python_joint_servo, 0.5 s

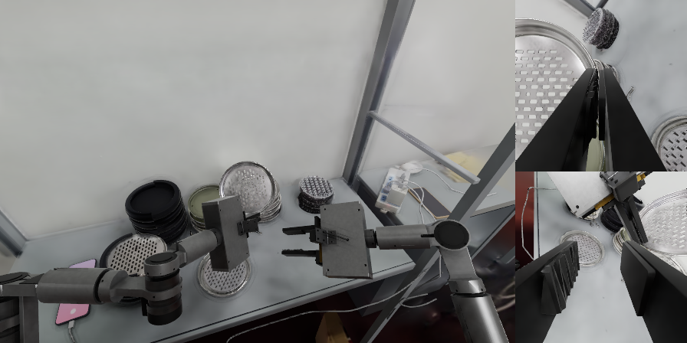R joints 140 -86 -71 -96 58 85 -78, 593 -69 173, 27 86 -44, 91 -8 41, 38. L joints 16 75 -24 -97 4 69 -8, 681 15 155, 74 -46 -49, -61 -16 -78, 2. Base. Camera 252 2 643, 79 0 -62, 0 -100 0
right.servo_j([2.450, -1.500, -1.242, -1.684, 1.017, 1.477, -1.358])
right.gripper.move(0.038)
left.servo_j([0.278, 1.310, -0.411, -1.691, 0.073, 1.198, -0.131])
left.gripper.move(0.002)
base.move(0.000, 0.000, 0.000)

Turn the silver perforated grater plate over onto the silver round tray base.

right.servo_j([2.474, -1.526, -1.153, -1.573, 1.131, 1.485, -1.314])
right.gripper.move(0.044)
left.servo_j([0.392, 1.217, -0.319, -1.727, 0.378, 1.068, -0.152])
left.gripper.move(0.000)
